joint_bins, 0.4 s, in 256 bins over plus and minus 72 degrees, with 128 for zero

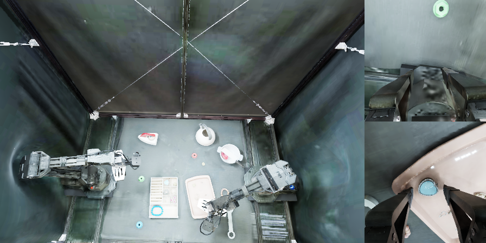R joints 23 11 32 -1 46 -47, -133 -165 16, 0 0 -100, 31 95 1, 42. L joints 12 -35 50 0 75 -2, 35 318 131, 0 0 -100, -98 -22 0, 39. Camera -221 12 1251, 44 -1 -90, 2 -100 2

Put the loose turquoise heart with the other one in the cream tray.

128 128 128 128 128 127 0 128 128 128 128 128 128 165
